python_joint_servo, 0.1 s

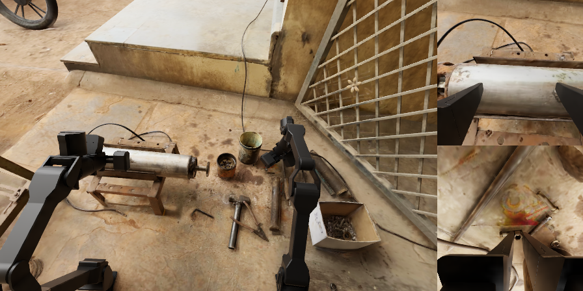R joints -5 138 123 -68 -7 139, 499 -336 46, 14 10 -99, -58 81 0, 8. L joints -1 69 73 -45 0 0, 346 302 272, 75 -2 -66, -3 -100 0, 86. Camera -68 -68 863, 62 0 -78, 1 -100 1
right.servo_j([-0.092, 2.405, 2.144, -1.182, -0.114, 2.434])
right.gripper.move(0.008)
left.servo_j([-0.022, 1.205, 1.270, -0.782, 0.008, 0.004])
left.gripper.move(0.086)

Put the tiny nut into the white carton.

right.servo_j([-0.137, 2.353, 2.105, -1.194, -0.091, 2.418])
right.gripper.move(0.004)
